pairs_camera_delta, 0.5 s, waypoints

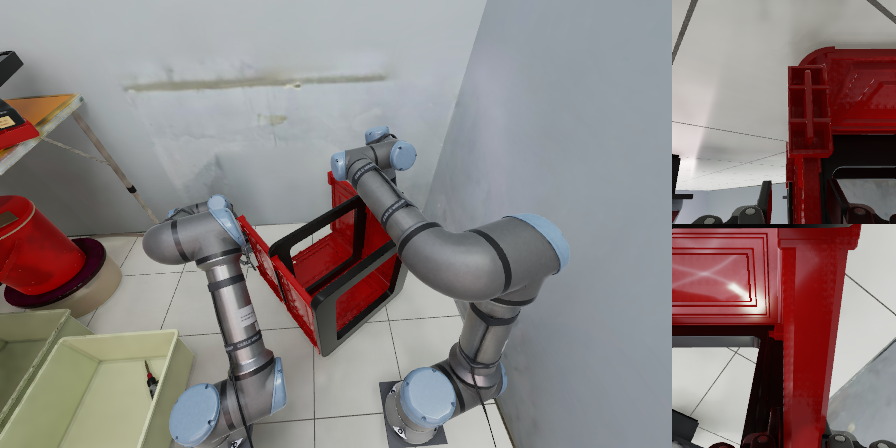R 197 -13 965, 24 83 50, 76 -48 43, 25. L -325 177 1145, 57 82 -10, 76 -48 43, 41. Camera 1062, -1 -68 -73

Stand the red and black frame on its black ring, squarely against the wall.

R: position x=+0 y=+0 z=+0 grip=-25 | L: position x=+4 y=+3 z=-1 rotation rx=-0.3 ry=-0.2 rz=+0.1 grip=-41
